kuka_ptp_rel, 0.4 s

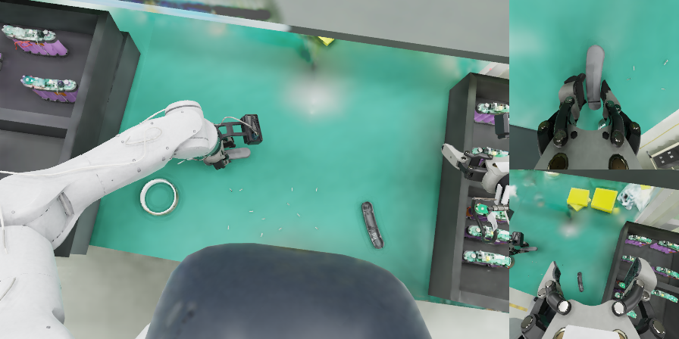R joints -67 16 63 -125 12 13 18, 452 -342 357, 76 22 -61, 25 -97 -3, 121. L joints 30 -58 -10 -76 37 -22 -54, 433 134 53, 9 -23 -97, -93 -37 0, 25. Camera 183 18 1068, 22 3 -98, 16 -99 0

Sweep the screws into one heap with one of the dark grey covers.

R: PTP_REL {A1 0.77, A2 -0.04, A3 0.24, A4 0.50, A5 0.71, A6 -0.19, A7 -0.06}
L: PTP_REL {A1 -0.25, A2 -0.45, A3 -0.15, A4 -0.89, A5 -0.49, A6 0.90, A7 -1.16}
L: GRIP(0.0)
